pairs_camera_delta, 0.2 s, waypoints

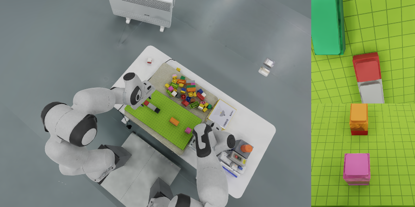R 276 195 1113, -35 3 94, 57 -78 24, 60. L -67 -14 1180, 28 48 83, 70 -69 17, 62. Camera 1267, 0 -27 -96

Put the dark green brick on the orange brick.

R: position x=-2 y=+6 z=-14 rotation rx=+0.7 ry=+0.6 rz=-0.4 grip=+2 | L: position x=-64 y=-17 z=+11 rotation rx=+1.0 ry=-1.3 rz=+2.9 grip=-1
